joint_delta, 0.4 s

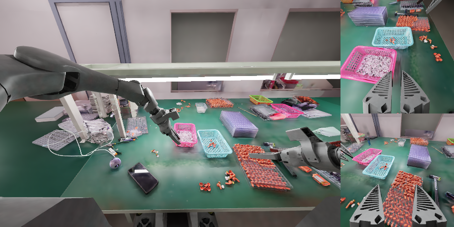R joints -129 -42 57 -137 51 -65 22, 166 -420 131, 71 18 -68, 25 -97 0, 118. L joints -20 31 125 -84 -68 21 -39, 306 -21 92, 4 -52 -86, -100 -4 -2, 30. Base. Camera -242 24 570, 88 0 -47, 0 -100 -1

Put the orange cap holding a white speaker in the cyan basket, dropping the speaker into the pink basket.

L570547485699679220245502 B500500500
